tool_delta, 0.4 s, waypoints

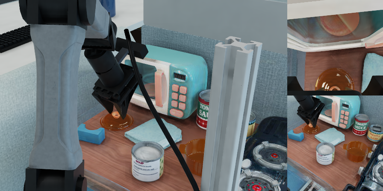R -70 480 781, 30 87 38, 79 0 -62, 42. Camera 511, 0 48 88, 100 0 0

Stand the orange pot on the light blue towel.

R526509454495501508499
